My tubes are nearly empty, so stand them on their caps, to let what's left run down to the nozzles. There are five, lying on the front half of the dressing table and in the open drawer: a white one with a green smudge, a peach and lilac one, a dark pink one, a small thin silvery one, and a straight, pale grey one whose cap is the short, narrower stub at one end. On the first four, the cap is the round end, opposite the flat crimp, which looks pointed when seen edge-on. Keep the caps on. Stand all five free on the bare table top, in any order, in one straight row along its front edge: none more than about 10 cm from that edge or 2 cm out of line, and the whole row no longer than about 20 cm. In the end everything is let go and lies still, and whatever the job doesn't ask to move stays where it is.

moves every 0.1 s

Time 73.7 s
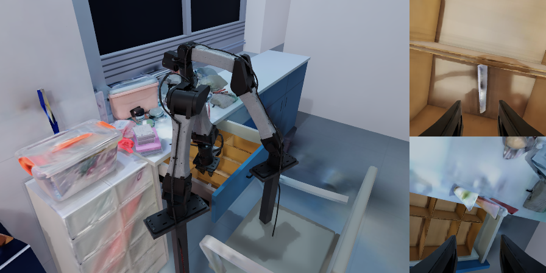C532 R485624534504589545524456586042 L504693477507597523591503459033

R496482503496522526500
R497482505495522526500
R499485509495522527500
R500489512495522527500
R498500514495521527500
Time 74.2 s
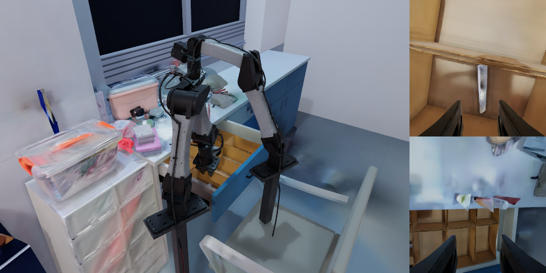C532 R490619537494590542555468577042 L504693477507597523591503459033

R494506516495521528500
R489511515495519527500
R485511515496517526500
R483508513498514524500
R482502510499510521500
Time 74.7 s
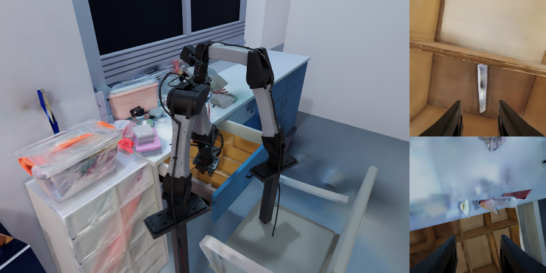C532 R492626541486591539575484564042 L504693476507597523591503459033

R483498509500508518500
R484497509500507517500
R487499508499507515500
R488501508499506514500
R488501508499506514500
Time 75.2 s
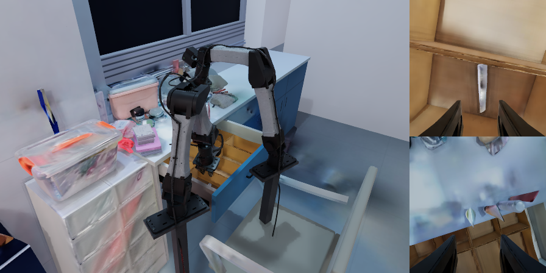C532 R491629543481590540581491559042 L504693476507597523591503459033

R488500506499505513500
R489496505500504512500
R488493505500503511500
R489492504500502510500
R490492504500501509500
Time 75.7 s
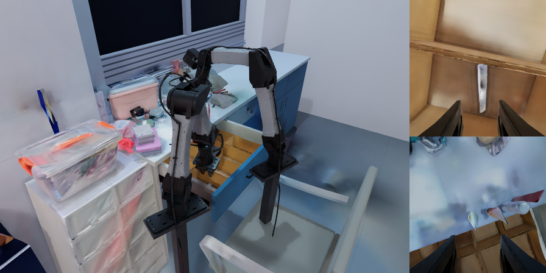C532 R490630543478589540583495556042 L504693476507597523591503459033

R490492503500501508500
R492493503501501507500
R494496502500501505500
R497498501
hold
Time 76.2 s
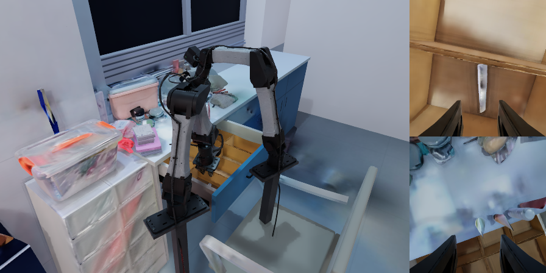C532 R488628544472587540583501555042 L504693476507597523591503459033

hold
hold
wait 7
L501514500
L501528500
L502540501
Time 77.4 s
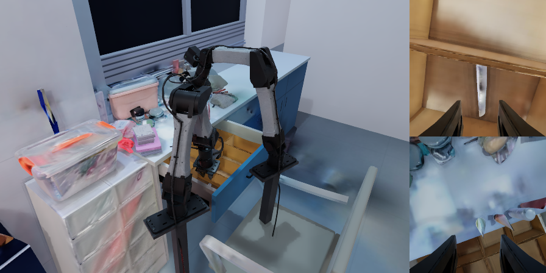C532 R488628544472587540583502555042 L504699476506598521591503459033

L502543502
L502531505503501499500
L502521506504500498500
L502514507505500498500
L502514506504500499500
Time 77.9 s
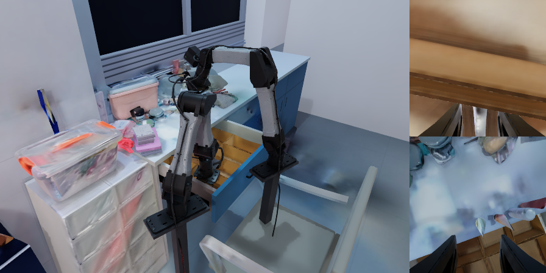C532 R488628544472587540584502555042 L505711476506598521591503459033

L500515503
L500514502
L500513504
L501509505503500499500
L501509505503500499500
L501508505503500499500
L501508505503500499500
L501508505503500499500
L501509505503500499500
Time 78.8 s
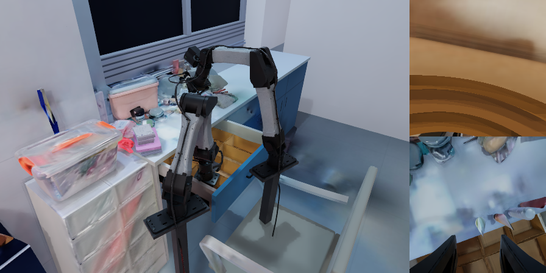C532 R488628544472587540584502555042 L504714475506598520591503459033

L501508505503500499475
L501508505503500499475
L497507506503499501488
L500500500500500500495
L500500500500500500495
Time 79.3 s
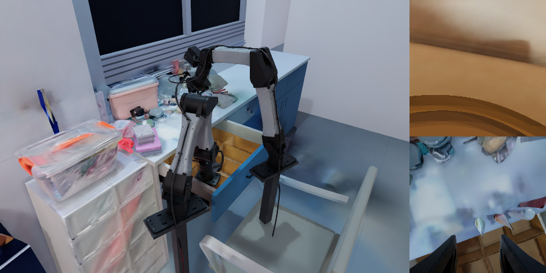C532 R488628544472587540584502555042 L506714475509598519590500457013

L500500500500500500495
hold
L498501498
L498501498
L498501498
L498501498
L498493498
L499485498
L499468499
L500450502
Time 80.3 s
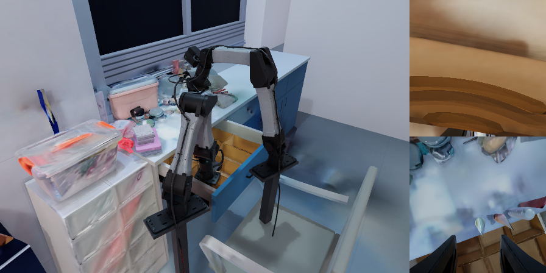C532 R488628544472587540584502555042 L506710474509598518590500457013

L501440504
L499440500
L497462495
L497480494497500501490
L497493495
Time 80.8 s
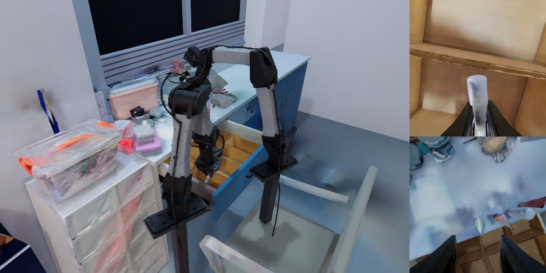C532 R488628544472587540584501555042 L506694475509598520590500457013

L498495497
L500494502
L501493503
L501493504
L501493505
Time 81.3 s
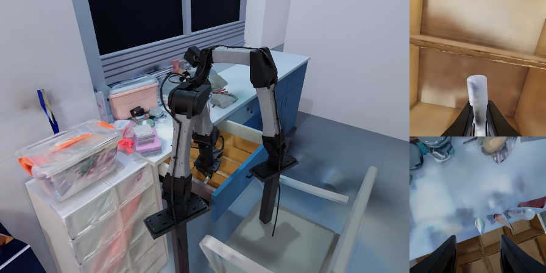C532 R488628544472587540584501555042 L506694474508598518590500457013

L502494505
L501497504
L501499502
hold
hold
L499491505501503504490
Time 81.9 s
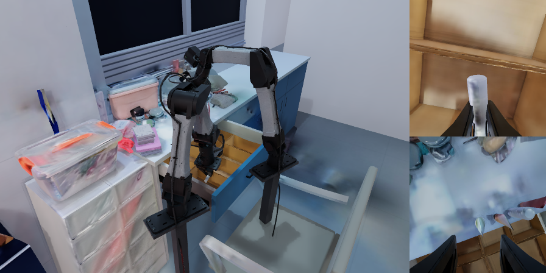C532 R488628544472587540584501555042 L506693475509598519590500457013

L496482509502505507490
L493475516504509513490
L489473519505512518490
L485478517503515523490
L482483514501515525490
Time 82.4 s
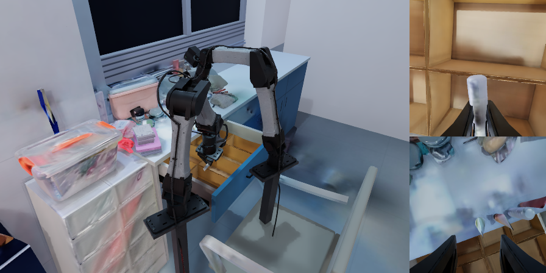C532 R488628544472587540584501555042 L506682484499597526584515447013

L481486513500515526490
L480489513499515527490
L480492512497515528490
L480496512496515529490
L480498511495515529490
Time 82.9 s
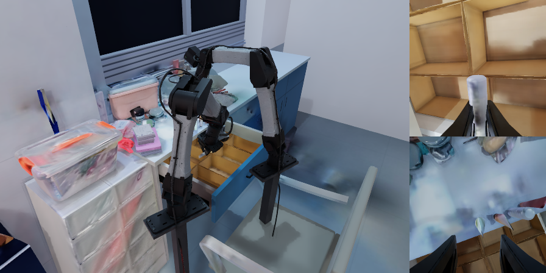C532 R488628544472587540584501555042 L502675493478593531565537434013

L480497511494515529490
L481497512494514529490
L481496513494514529490
L481497513493514529490
L481497513492513529490
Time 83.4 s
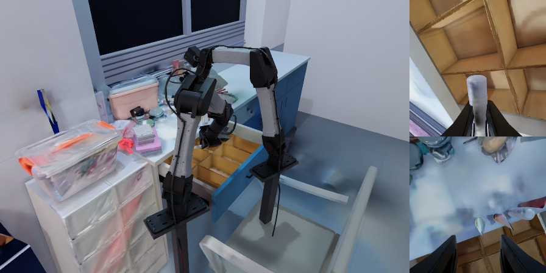C532 R488628544472587540584501555042 L498671500459585533540550423013

L482496514491513530490
L483496514491513530490
L483496513490512530490
L482497513490512530490
L482496514489511531490
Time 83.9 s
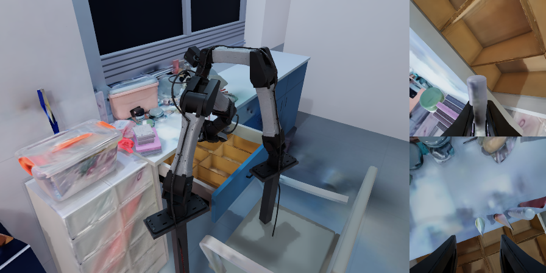C532 R488628544472587540584501555042 L495667508443574536516552416013

L483496514488511531490
L483496515488510531490
L482496515487509531490
L482496515486509531490
L481496516486508531490
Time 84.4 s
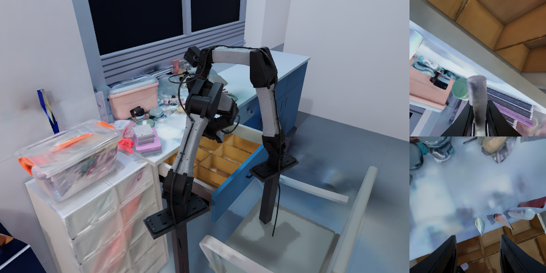C532 R488628544472587540584501555042 L491664517427557537488542410013

L481496516485507531490
L480497517485506532490
L478498519484505532490
L476498519483505532490
L476500521483504532490
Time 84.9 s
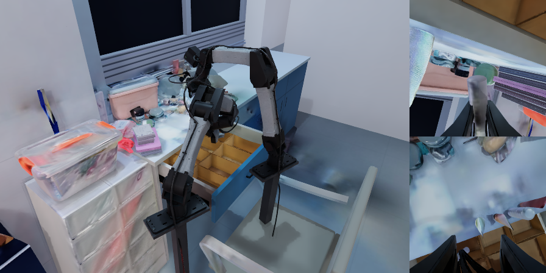C532 R488628544472587540584501555042 L488662525417541537472526408013

L477501522483503532490
L482503515486502526490
L485508511487501523490
L487511509488501521490
L488513511490501519490
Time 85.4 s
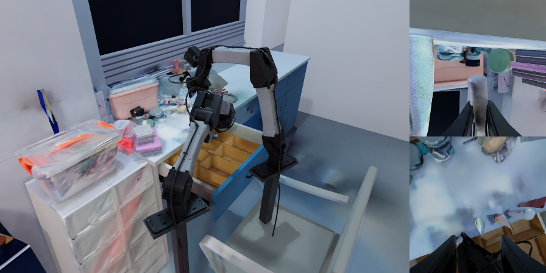C532 R488628544472587540584501555042 L483662534410525536464505407013

L489517506492500516490
L491517502494499512490
L493517499496499509490
L495515498497499508490
L494515497497499508490
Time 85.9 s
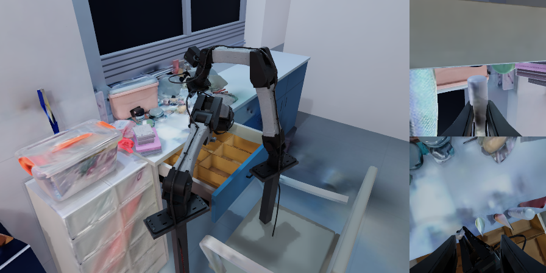C532 R488628544472587540584501555042 L482665536409521536463500407013

L494518496497499507490
L494520496497499507490
L494519496498499507490
L494517495497499507490
L494516494497499507490
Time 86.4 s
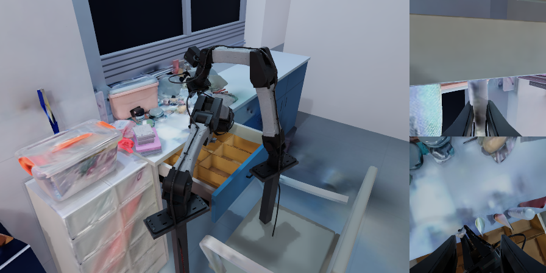C532 R488628544472587540584501555042 L482666537409521537463501407013

L493516493496499508490
L493516493496499508490
L493515493496499508490
L494513494496499506490
L495508496498499504490
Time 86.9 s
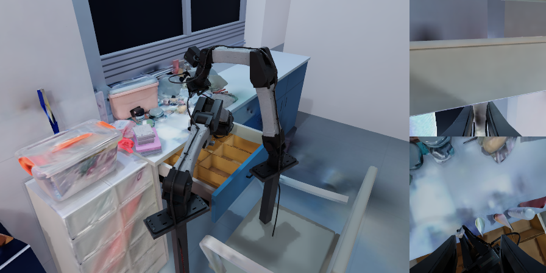C532 R488628544472587540584501555042 L481668535408516536463497407013

L497507497
L498507498
L498507498
L499506498
L499506499498500498490
L499506499498500498490
L500506499
L500506499
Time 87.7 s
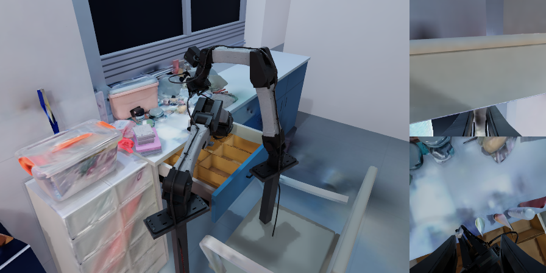C532 R488628544472587540584501555042 L481668535407514535464496407013

L500506499
L500505499
L500505499
L500505500
L500505500
L500504500
L500504500
L500504500
L500504500
L500504500
L500504500
L500504500
L499503499
L498503499
L499501499499500499514
L499500499499500498508
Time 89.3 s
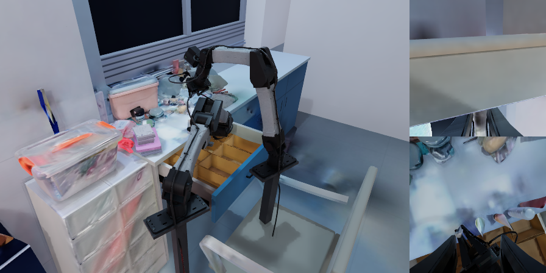C532 R488628544472587540584501555042 L480670535408516535464496407018

L499500499498500498514
L500489500501500503506
L500489500501500503505
L501489502
L500489502503500501500
L501490502503500501500
L509488499
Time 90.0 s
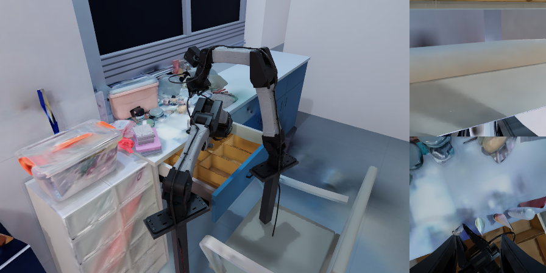C532 R488628544472587540584501555042 L480671534408518535464494407027

L517486496
L529482491501501500500
L538477486501503498500
L535476486501504500500
L533468489501505496507
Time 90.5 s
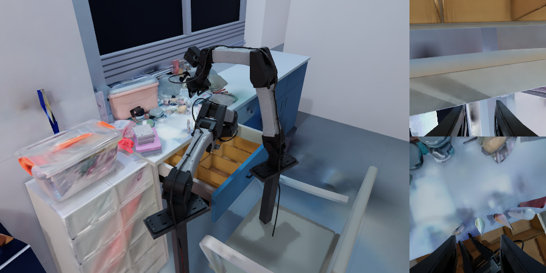C532 R488628544472587540584501555042 L486673530409526532465492407027

L527458495502504492507
L525449499502503487515
L524433502503502485512
L519428508507502490509
L516432511510503496500
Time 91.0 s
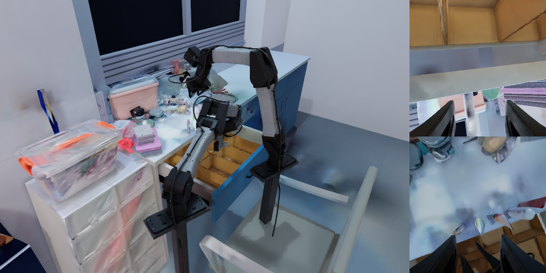C532 R488628544472587540584501555042 L493672526416547526465489407046

L515435507509503498500
L518435504507503497500
L516437506508503498500
L513445506509504502500
L507459503507504506500
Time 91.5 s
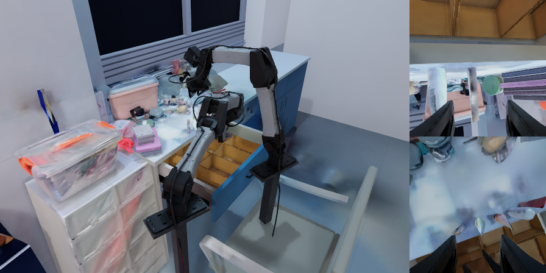C532 R488628544472587540584501555042 L497664526420556524466491407047

L505464504508504507500
L505464506509504507500
L505463508510504506500
L504464508510504506500
L502465509511503506500
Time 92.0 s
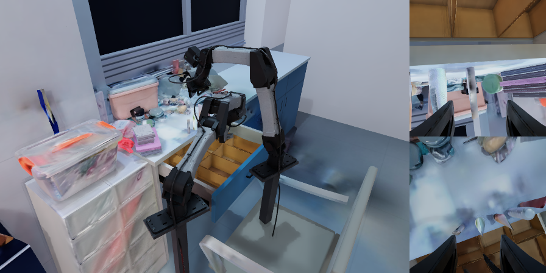C532 R488628544472587540584501555042 L499663525420555525464489407047

L498468509510502505500
L496473508508501504500
L496483506506500503500
L497493504503500502500
L497501501
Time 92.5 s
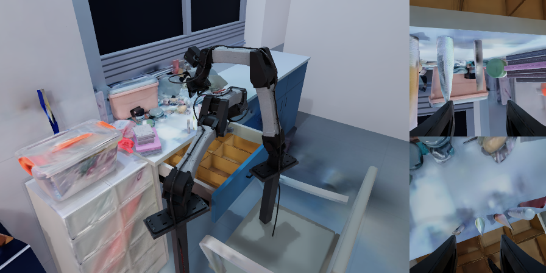C532 R488628544472587540584501555042 L499654528419549531462496407047

L498503499
L499504499
L499504499
L499504499
L500504499
L501504499
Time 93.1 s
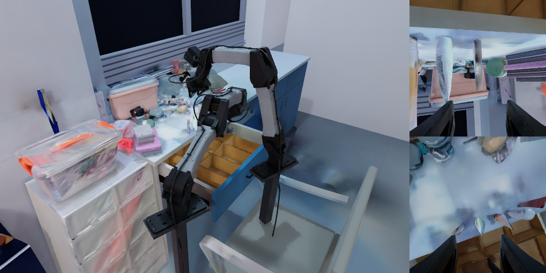C532 R488628544472587540584501555042 L499654528418549531462496407047

L501503500
L500502500
L500502500
L501502500
L501502500
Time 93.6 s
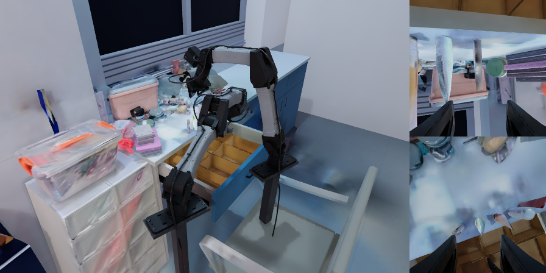C532 R488628544472587540584501555042 L499654528418549531462496407047

L500502500
L500502500
L500502500
L501502500
L501502500
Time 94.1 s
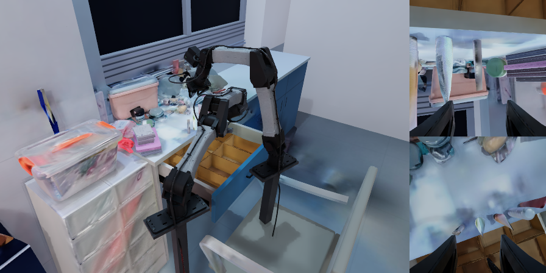C532 R488628544472587540584501555042 L499654528418549531462496407047

L501502500
L500502500
hold
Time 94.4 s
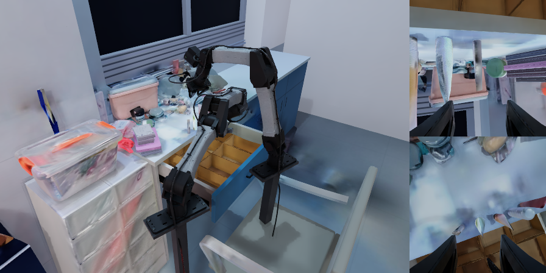C532 R488628544472587540584501555042 L499655528418549531462496407047

done
